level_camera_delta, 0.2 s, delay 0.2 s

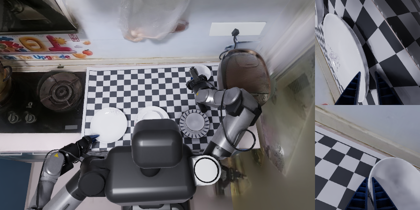R 204 1150 615, -15 60 79, 89 -26 36, 7. L -367 1182 243, 50 67 55, -46 74 -49, 25. Camera 1206, -1 94 35, 100 1 0

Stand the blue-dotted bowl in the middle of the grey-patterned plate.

R496482497500498500493 L500500500500500500501
